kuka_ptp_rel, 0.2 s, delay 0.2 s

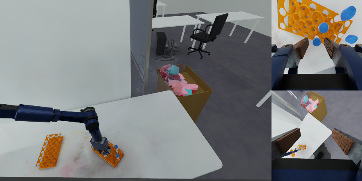R joints 99 -46 -150 -57 -145 -85, 249 -499 711, 57 2 -82, -49 -79 -36, 75. L joints 34 74 -65 109 -52 127, 349 205 110, 0 0 -100, -21 -98 0, 41. Torso joints 328. Base. Camera 17 0 972, 73 0 -68, 1 -100 0

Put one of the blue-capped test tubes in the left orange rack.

L: PTP_REL {A1 -0.01, A2 0.08, A3 0.05, A4 0.01, A5 -0.22, A6 -0.27}
L: GRIP(10.8)
